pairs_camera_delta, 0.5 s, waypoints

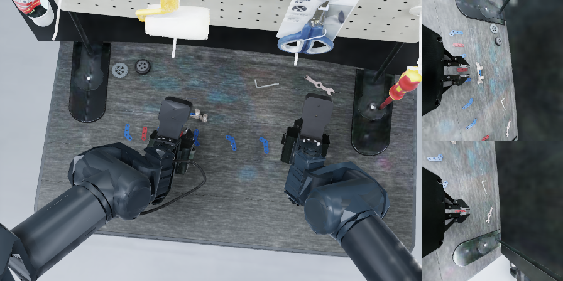R 187 -28 1246, 14 -43 89, 98 21 -5, 6. L -63 -10 1251, 15 -33 93, 96 26 -7, 17. Camera 1245, 0 -24 -97

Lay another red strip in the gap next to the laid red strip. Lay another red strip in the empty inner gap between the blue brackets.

R: position x=-1 y=-1 z=-8 rotation rx=+5.8 ry=+0.9 rz=-1.6 grip=+21 | L: position x=-44 y=+32 z=-43 rotation rx=+6.3 ry=+1.3 rz=-1.2 grip=+9
